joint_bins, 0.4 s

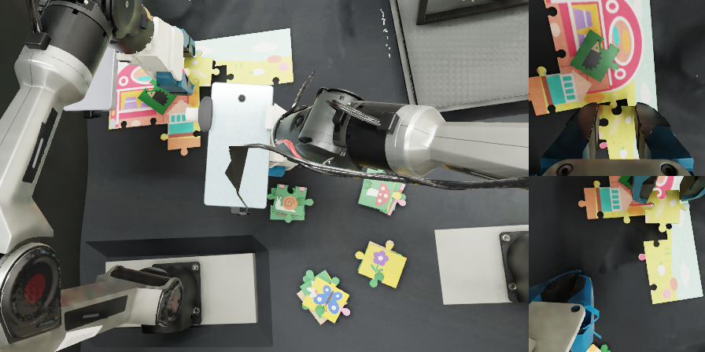R joints 64 95 -56 2 26 115, 202 97 24, 25 42 -88, 97 -19 18, 0. L joints -14 90 -70 9 66 37, 333 198 64, 23 6 -97, 96 -16 22, 40. Camera 1 0 703, 23 14 -96, -9 -98 -16

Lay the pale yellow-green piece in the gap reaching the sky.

112 125 126 158 136 113 0 127 147 119 127 134 112 69
